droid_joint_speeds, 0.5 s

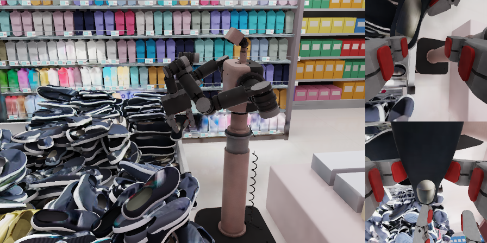R joints -26 108 -150 87 55 -106 10, 363 -31 320, 5 28 -96, -97 24 2, 42. L joints -157 -105 121 -71 -64 116 15, 341 76 357, -24 -45 -86, -96 -3 28, 78. Camera 525 1774 1015, -10 -93 -34, -99 10 0

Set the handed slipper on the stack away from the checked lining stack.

[-0.11, 0.01, -0.01, 0.12, -0.27, -0.04, 0.54, 0.98, 0.08, 0.02, 0.04, 0.00, 0.10, -0.01, -0.22, 0.19]
